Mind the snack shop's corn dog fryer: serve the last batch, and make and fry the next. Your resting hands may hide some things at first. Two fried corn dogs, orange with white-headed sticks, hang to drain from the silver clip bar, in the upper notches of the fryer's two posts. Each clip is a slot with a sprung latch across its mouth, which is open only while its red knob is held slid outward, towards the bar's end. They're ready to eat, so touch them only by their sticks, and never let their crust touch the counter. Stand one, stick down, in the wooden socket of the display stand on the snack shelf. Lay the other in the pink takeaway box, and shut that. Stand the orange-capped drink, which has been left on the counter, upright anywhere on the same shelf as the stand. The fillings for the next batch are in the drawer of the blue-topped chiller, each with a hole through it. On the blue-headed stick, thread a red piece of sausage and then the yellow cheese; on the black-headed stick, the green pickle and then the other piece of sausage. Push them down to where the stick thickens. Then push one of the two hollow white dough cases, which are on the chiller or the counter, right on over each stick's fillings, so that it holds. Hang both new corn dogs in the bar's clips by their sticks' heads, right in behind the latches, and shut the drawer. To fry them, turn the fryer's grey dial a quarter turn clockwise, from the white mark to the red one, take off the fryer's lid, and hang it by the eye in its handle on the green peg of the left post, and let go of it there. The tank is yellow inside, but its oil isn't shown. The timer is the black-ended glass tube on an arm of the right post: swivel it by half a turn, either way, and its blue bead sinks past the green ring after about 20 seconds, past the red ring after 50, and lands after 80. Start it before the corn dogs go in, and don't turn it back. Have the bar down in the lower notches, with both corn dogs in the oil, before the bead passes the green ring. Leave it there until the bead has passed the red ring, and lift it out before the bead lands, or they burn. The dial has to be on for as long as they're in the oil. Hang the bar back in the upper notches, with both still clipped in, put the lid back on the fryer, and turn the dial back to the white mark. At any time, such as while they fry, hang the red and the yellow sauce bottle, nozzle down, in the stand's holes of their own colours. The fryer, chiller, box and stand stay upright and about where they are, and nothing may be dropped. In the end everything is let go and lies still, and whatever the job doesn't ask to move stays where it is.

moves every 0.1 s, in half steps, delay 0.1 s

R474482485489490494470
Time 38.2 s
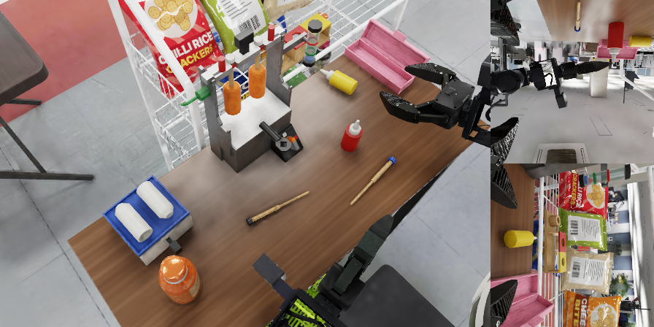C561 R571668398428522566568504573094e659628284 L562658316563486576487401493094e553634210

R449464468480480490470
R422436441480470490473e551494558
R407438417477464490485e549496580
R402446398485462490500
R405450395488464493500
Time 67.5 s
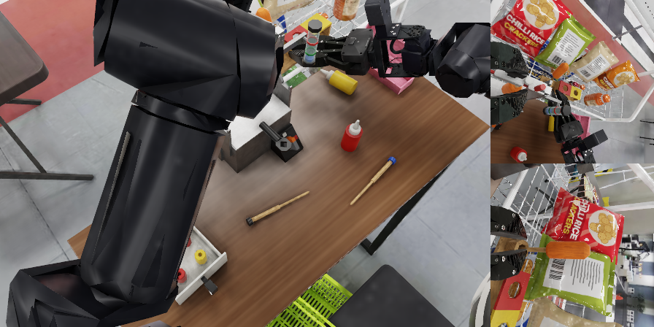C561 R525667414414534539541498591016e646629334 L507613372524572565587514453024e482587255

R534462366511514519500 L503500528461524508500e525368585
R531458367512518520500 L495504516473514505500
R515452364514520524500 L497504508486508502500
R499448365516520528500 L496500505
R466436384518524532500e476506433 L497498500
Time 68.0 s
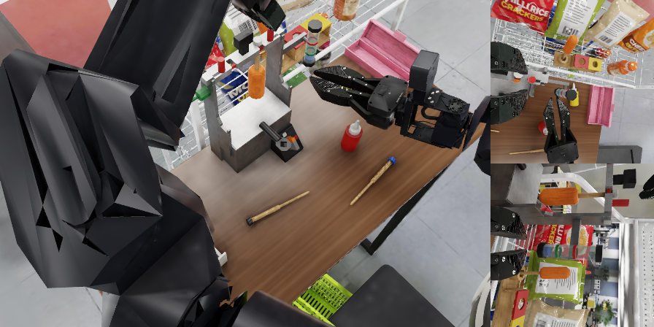C561 R532655385418511557556494582016e658632307 L510614377532587538577500436024e486561274

R440430405521530534500e436518462
R414434441521524532500
R403446472516518528500
R422460502511514519500e404516541
R439472506509508512500e434508555
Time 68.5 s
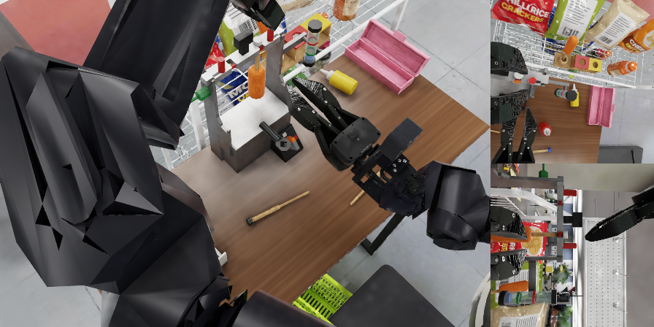C561 R518639370435480573575499566016e641636298 L509614377532587538577500436024e486561274

R466484504506502505500
R486494499
hold
hold
hold
R485494513500498500514 L504518511500498500500
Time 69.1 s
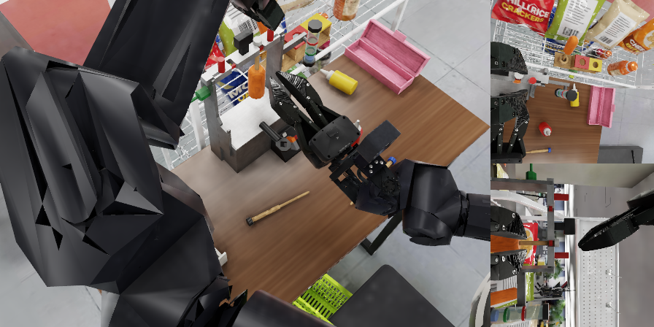C561 R512636371438476574576500564016e633636305 L509614377532587538577500436024e486561274

R472490526500496500514 L508534519
R468486534500498500511e479498552 L516542518
R473488535e483496560 L516538515501498498500
R473486525 L509522507
R474488520 L506508502
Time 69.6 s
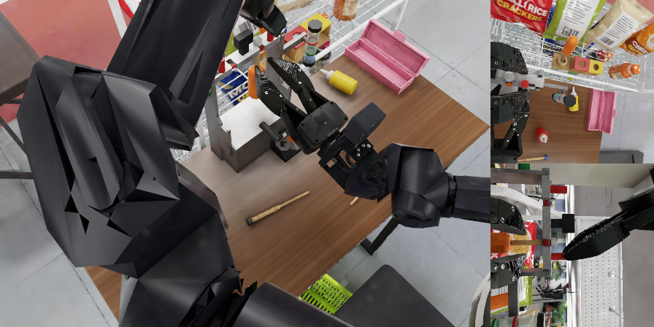C561 R506635377437476574576501565029e630636313 L511621381531587539578501437024e488565276

R487496513
R495496506e497496523
Re502498520
R496496499
hold
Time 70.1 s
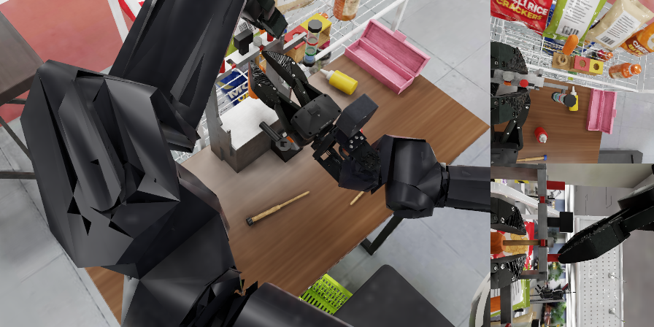C561 R504634379437476574576501565029e628635317 L511622381531587539578500438024e488566276

hold
hold
hold
R500500500500500500471 L500502500500500500476
R500500500500500500471 L500500500500500500476
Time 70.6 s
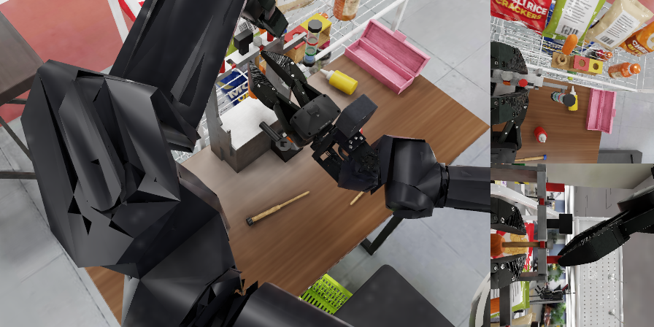C561 R504634379436476573575500566025e628635317 L511622381531586539578500437021e488566276

R500500500500500500478 L500500500500500500483
R500500500500500500493 L500500500500500500489
R500500500500500500493 L500500500500500500489
R500500500500500500493 L500500500499500502489
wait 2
L505500504
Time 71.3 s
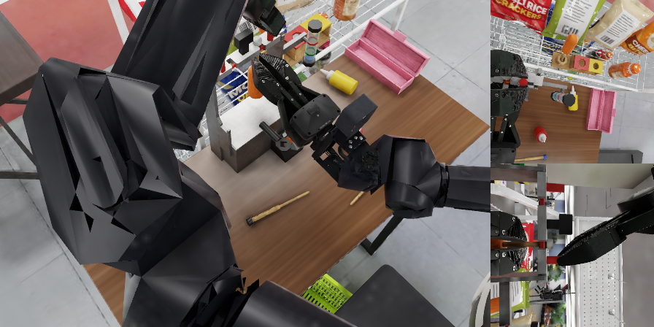C561 R504633379436476573575500566008e628635317 L512622381531587539578500437012e488566277

L511500509
Re504494534 L516500512
Re505492542 L516500512
R502498491 L509500507
R510500485 L505500504
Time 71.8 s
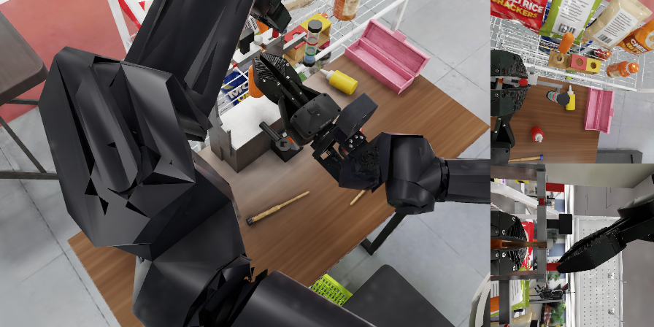C561 R504633380437476573576500565008e629635321 L514622383531587539578500437012e490566279

R516498480
R520500478e525494527
R529500467e535494527
R535498456
R534502460 L495500496
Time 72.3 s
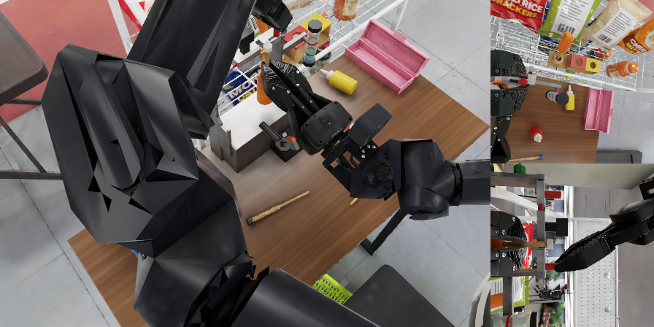C561 R509632374436475573575500566008e634634323 L514622383531587539578500437011e490565279

R530508468 L490500490
R520506485 L486500486
R509506495e507494523 L486500486
R504504501e502494527 L491500493
L497500498e495490493
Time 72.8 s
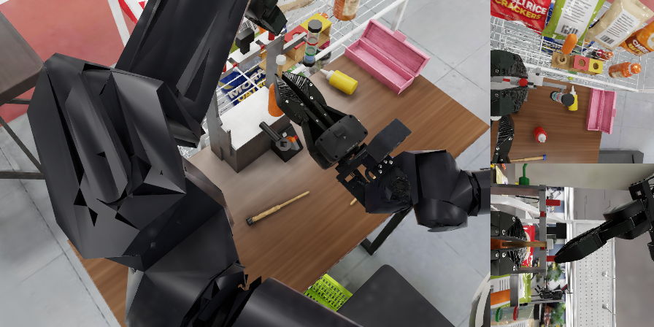C561 R513633368436476573575500566008e639634322 L512622381531587539578501437011e489565277

R503504502 Le495490496
R505506504 L497500498
R503504502
hold
hold
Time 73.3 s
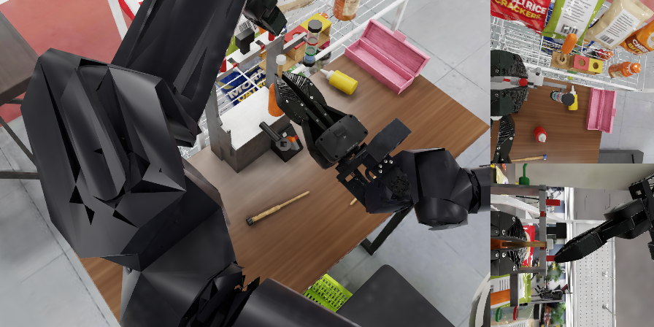C561 R513633368436476573575500566008e639634324 L512622381531587539578501437011e488564277

hold
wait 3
L500500500500500500518
L500500500500500500518
L500500500500500500516
L500500500500500500508
